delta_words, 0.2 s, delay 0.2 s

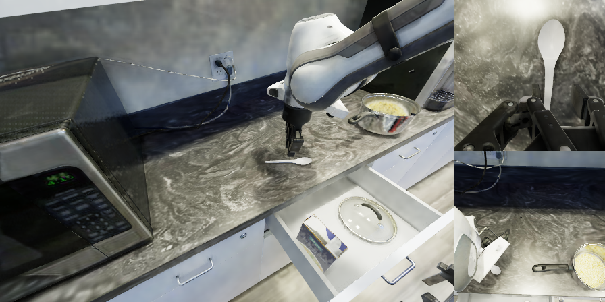R 168 401 441, 0 100 0, -11 0 -99, 39. Camera 464, -6 66 75, 100 9 0

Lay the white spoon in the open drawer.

R right 2 down 34 away 3 tipaway 0 open 1
